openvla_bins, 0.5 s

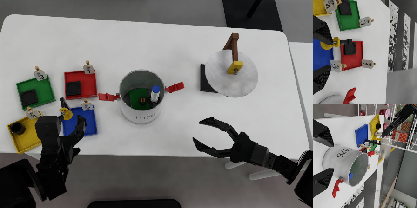R 131 85 809, -85 -33 41, 40 -91 9, 46. L -274 45 822, -11 -53 84, 99 -2 12, 41. Camera 962, 8 -36 -93

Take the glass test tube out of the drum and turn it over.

144 131 133 133 133 155 140 180 113 119 106 144 192 128
